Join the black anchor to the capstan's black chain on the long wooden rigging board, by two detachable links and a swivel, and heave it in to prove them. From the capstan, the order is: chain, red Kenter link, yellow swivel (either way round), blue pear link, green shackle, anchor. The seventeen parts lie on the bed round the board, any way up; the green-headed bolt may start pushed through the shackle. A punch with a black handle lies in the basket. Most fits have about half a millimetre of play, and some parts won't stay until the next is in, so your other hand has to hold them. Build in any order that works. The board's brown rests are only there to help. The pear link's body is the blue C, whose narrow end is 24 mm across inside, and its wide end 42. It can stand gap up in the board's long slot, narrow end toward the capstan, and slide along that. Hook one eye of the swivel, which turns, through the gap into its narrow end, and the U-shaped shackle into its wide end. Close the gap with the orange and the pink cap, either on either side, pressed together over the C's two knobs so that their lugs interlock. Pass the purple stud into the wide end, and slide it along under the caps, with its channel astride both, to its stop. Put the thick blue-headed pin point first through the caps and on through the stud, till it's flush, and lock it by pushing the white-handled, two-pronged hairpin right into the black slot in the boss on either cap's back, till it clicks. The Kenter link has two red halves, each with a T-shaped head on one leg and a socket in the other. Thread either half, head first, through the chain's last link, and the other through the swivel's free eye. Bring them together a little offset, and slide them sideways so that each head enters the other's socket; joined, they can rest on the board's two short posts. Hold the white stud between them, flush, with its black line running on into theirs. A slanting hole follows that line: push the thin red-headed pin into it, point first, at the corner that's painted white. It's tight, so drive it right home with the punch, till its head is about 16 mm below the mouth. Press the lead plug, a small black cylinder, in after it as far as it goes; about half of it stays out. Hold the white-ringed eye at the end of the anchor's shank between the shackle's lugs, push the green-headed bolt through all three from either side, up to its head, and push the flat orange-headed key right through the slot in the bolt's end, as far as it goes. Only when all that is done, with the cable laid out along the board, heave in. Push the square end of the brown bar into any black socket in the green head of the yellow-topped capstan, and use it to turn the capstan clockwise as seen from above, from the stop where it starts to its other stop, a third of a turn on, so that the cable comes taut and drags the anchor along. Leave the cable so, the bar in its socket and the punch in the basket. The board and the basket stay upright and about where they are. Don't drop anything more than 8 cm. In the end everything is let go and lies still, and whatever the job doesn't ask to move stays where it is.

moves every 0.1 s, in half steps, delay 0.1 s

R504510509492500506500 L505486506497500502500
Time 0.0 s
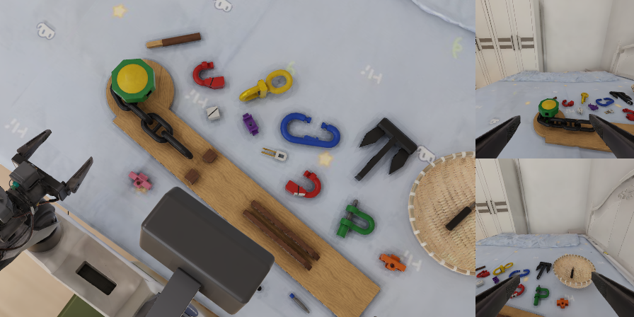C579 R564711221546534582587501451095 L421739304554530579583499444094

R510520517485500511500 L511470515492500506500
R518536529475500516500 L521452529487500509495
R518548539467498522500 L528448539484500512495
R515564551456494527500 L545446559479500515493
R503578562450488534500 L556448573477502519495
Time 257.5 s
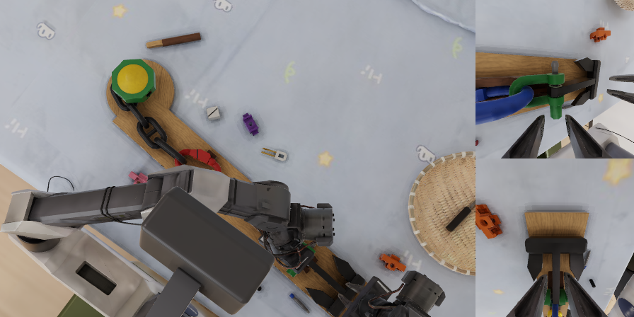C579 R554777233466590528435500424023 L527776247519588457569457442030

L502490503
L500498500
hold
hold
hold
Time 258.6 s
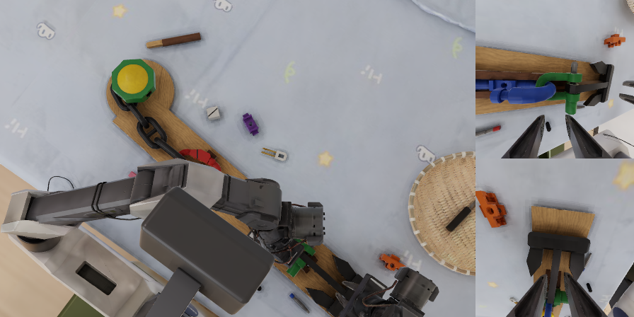C579 R551777234469591527450508414023 L517777251514594469579470446030

R467500502511452477500 L402496529531478519500
R461498504514446475505 L389496531535476517500
R458496503516442474505 L383498533539474513500
R455496503516440471505 L377496535540476508500
R456498505516442471500 L377498535542478504500
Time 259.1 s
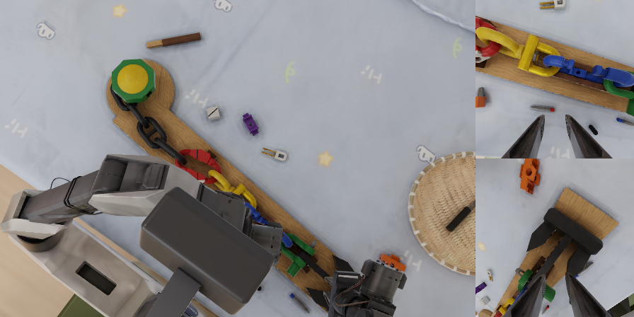C579 R543776236480594526500527404028 L491779260504600505593498463030

R455498503517442473500 L383498533540482498500
R455498503520442473500 L391500527538486494500
R457498502518446474505 L407500526531488492500
R460500499517452475505 L421502521526494491500
R464502499515458479500 L440500516519496491500
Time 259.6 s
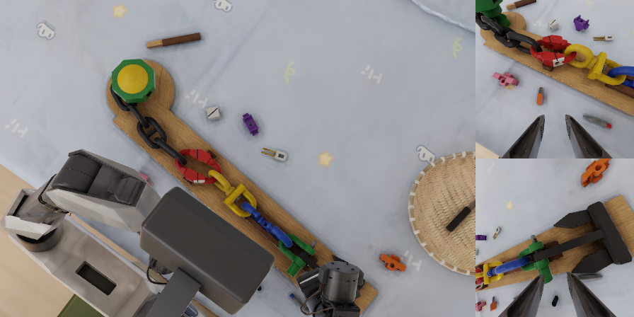C579 R534775239489593535553535423034 L466779268506593537598502478030

R470502497511464482500 L452500513515498494500
R478502497508474484500 L478500507509498496500
R480504497506480488500 L490500500
R486506495502488493500
R494506492
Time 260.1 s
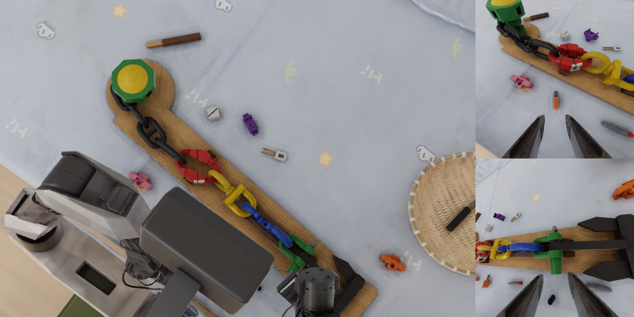C579 R529775240492590542571534439034 L461779270508590543598501480030

R497506492
R498504494
R497504492
R498504494
R499504496
R500504497
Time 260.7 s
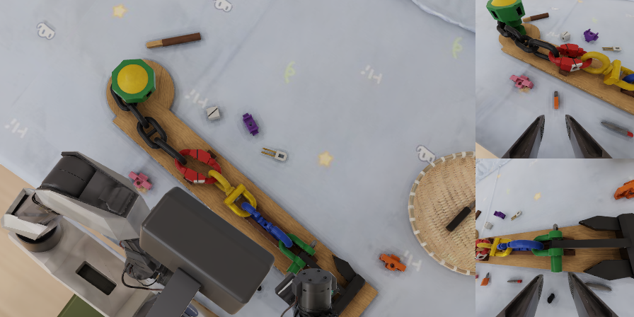C579 R528775239492591541572534439034 L460779270508590543598501479030

hold
hold
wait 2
R499510506
R498522511497498500500
R499530508
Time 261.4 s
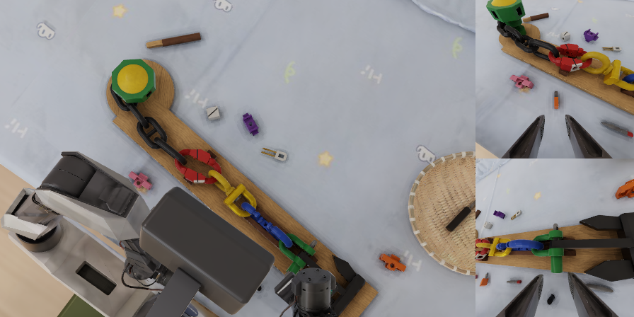C579 R528777240493591541573533440034 L460779270509590543598501479030

R499528508
R499522506
R500516503496498498500
R500514503
R498514507
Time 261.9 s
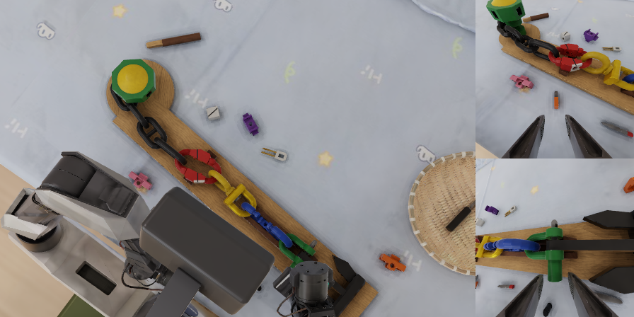C579 R528782242493592539574531440034 L460779270509590543598501479030

R499514508
R500516507
R501510504
R500506497
hold
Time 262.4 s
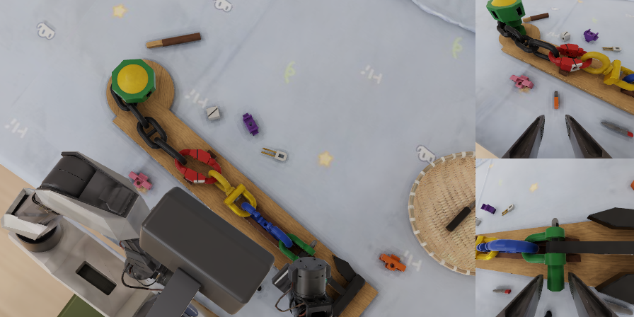C579 R528784243494592539574531440034 L460779270509590543598501479030

hold
hold
hold
R500500500501500502466
R500500500501500502466
R500500500500500500481
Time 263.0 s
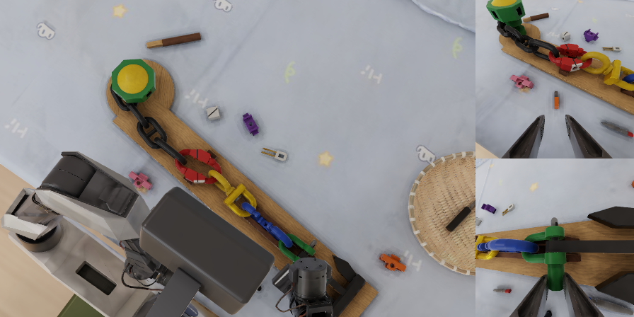C579 R528784243493592540574532440020 L460779270509590543598501479030

R500500500500500500481
R501500502500500500481
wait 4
R502500499489502488490
R502500499480502475490
R497500500475498469490
R497502502475498469490
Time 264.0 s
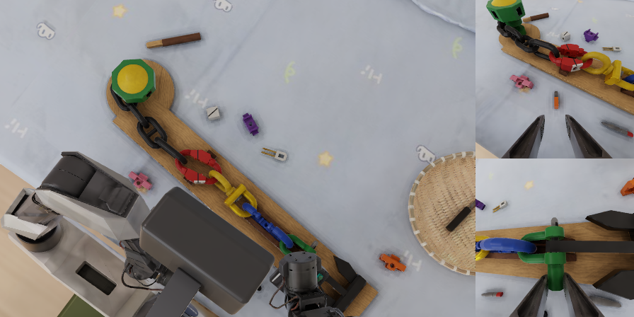C579 R529784242509596526576510436020 L460779270509590543598501479030

R497502502476498470490
R497502502476498470490
R495502504476498470490
R495502504475498469490
R497502502475498469490
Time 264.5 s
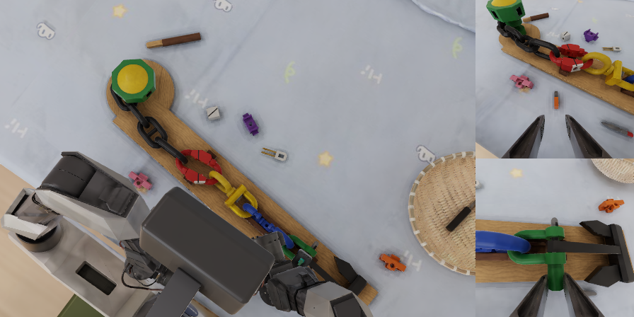C579 R529784242532595507575480437020 L460779270509590543598501479030

R497504502475496469490
R497504502475496469490
R497504502475498469490
R496506501475498469490
R496506501474496467490
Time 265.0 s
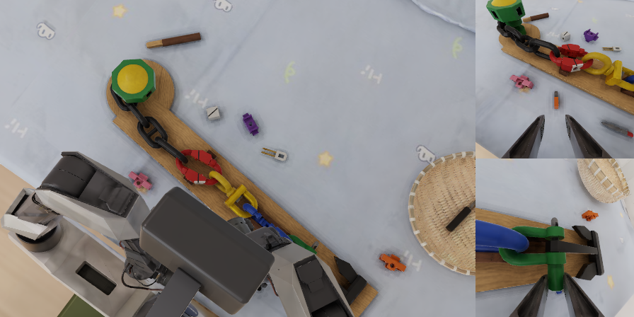C579 R529784242555583487565448445020 L460779270509590543598501479030

R497504502474496467490
R497506502472496468490
R496508501484496482490
R496508501495496494490
R496502501
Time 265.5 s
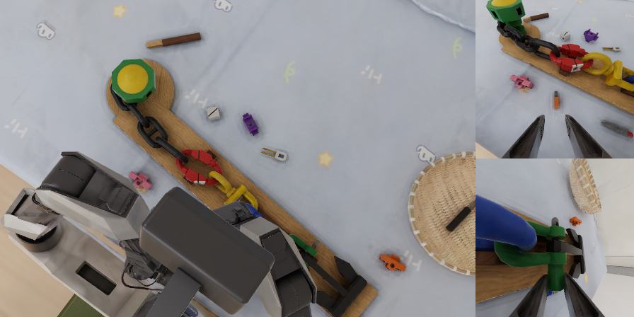C579 R530784242570567476554428457020 L460779270509590543598501479030

R496500501
R496500501
R496500501
R497500502
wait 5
R498500501500500500514
R500500500500500500513
R500500500500500500510
hold
hold
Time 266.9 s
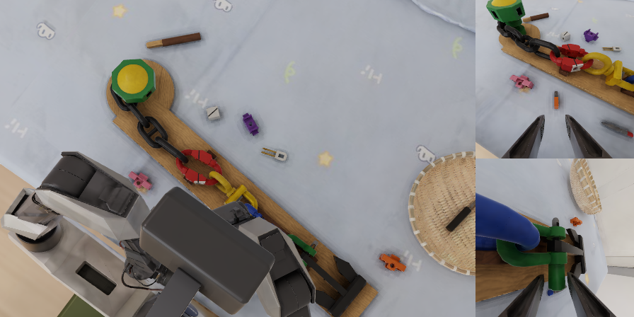C579 R529784242570567476554428456032 L460779270509590543598501479030

hold
R502500499507500512500
R501500502514502527500
R506492501519504533500
R507490502522504536500
R508490501520504535500
R508490501522504533500
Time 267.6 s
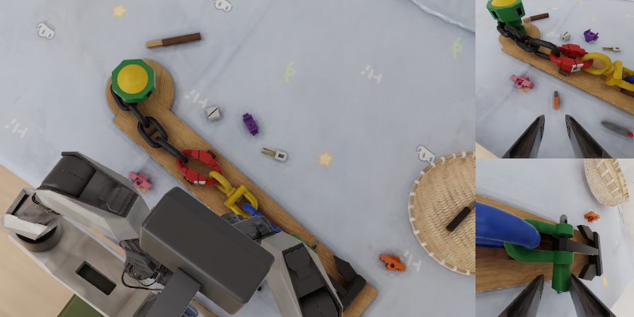C579 R528786243549586487571452449032 L460779270509590543598501479030

R507490500521504532500
R507490500519504533500
R507492500519504533500
R508492501521504532500
R509492499519502533500
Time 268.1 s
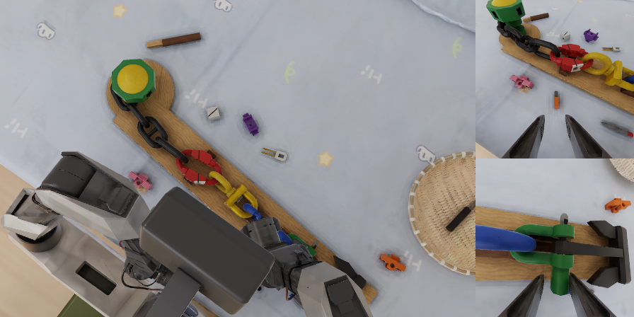C579 R528786243521598502580484442032 L460779270508590543598501479030

R509492499519504533500
R509492499520504530500
R506494498520502530500
R508496497518502531500
R508496497518504531500
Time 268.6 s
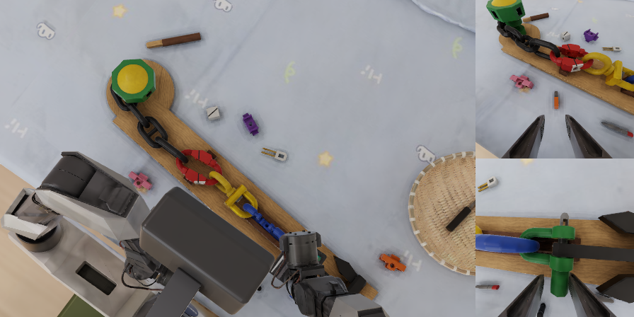C579 R527785244487597520579522442032 L460779270508590543598501479030

R508496497518504531500
R508496497517502530500
R509500496515504531500
R506500495515504531500
R508502494515502531500
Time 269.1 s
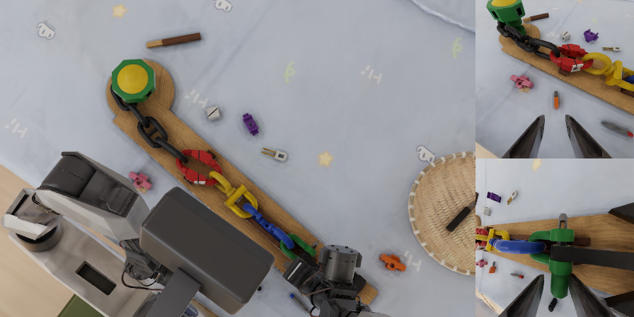C579 R528784245462586534568551447032 L460779270508590543598501479030

R506502495515502531500
R505506494507504517500
R504508492
R501504494
hold
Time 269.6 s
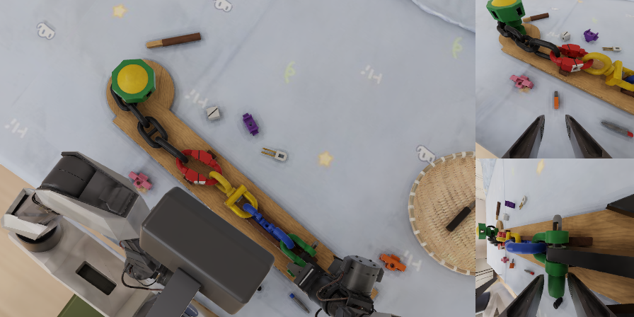C579 R528784244452578540560563451032 L460779270508590543598501479030

hold
hold
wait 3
R498498501508502511500
R500498503518504521500
R502502499518506524500
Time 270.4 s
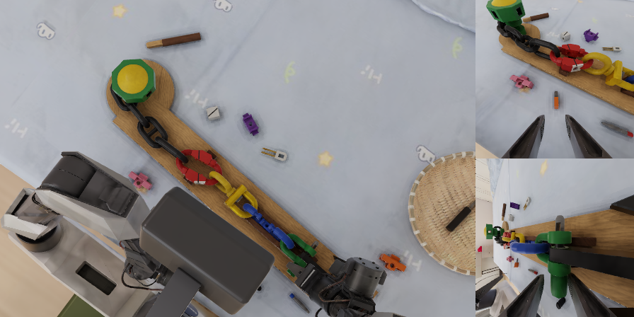C579 R528783245446570547554571455032 L460779270508590543598501479030

R500504497518506524500
R499506496509502513500
R501508494
hold
hold
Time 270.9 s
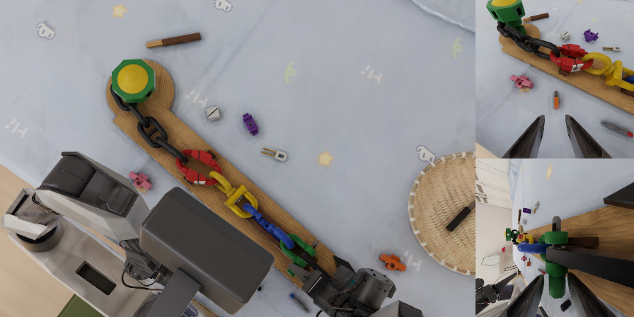C579 R528783245440560553546580460032 L460779270508590543598501479030

hold
hold
R501500502500500500468
R500500500500500500468
R501500502500500500480
R501500502500500500480
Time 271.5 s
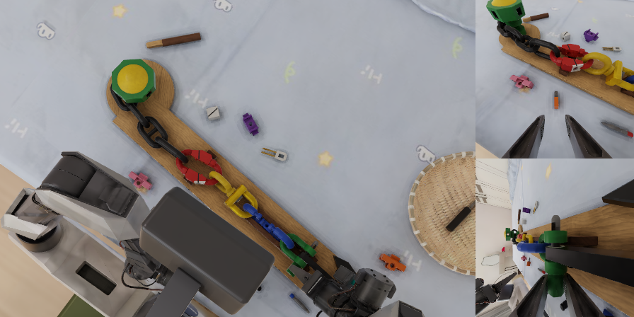C579 R528783244440560553545580460021 L460779270508590543598501479030

R501500502500500500480
hold
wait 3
R500500500495500494490
R500500500488500487490
R500500500485500483490
